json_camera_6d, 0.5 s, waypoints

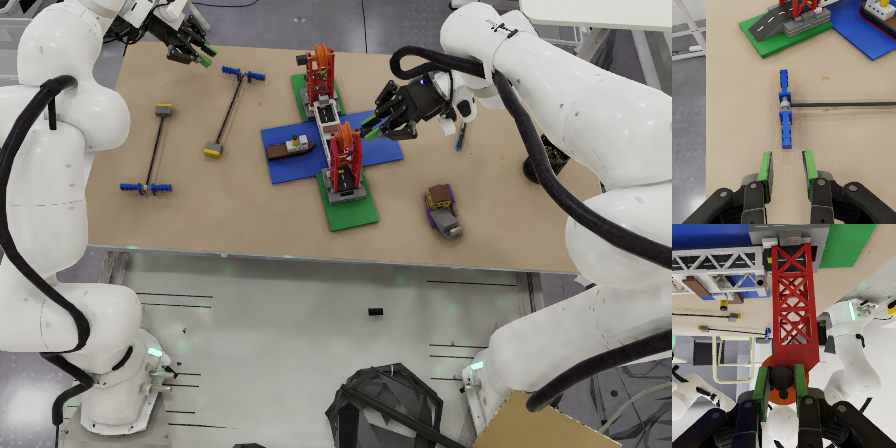R 69 -190 1056, -77 43 47, 23 88 -42, 20. L -318 -417 1306, 73 46 51, -24 87 -43, 27. Camera 1051, 2 -44 -90
{"right": {"position": [0.069, -0.190, 1.056], "rotation": [0.596, 0.217, 0.773, 0.233, 0.875, -0.424], "gripper": 0.020}, "left": {"position": [-0.318, -0.417, 1.306], "rotation": [0.641, -0.193, -0.743, -0.243, 0.867, -0.435], "gripper": 0.027}}

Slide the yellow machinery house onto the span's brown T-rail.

{"right": {"position": [0.070, -0.191, 1.056], "rotation": [0.595, 0.214, 0.775, 0.237, 0.875, -0.423], "gripper": 0.032}, "left": {"position": [-0.318, -0.417, 1.306], "rotation": [0.641, -0.194, -0.743, -0.241, 0.868, -0.435], "gripper": 0.027}}
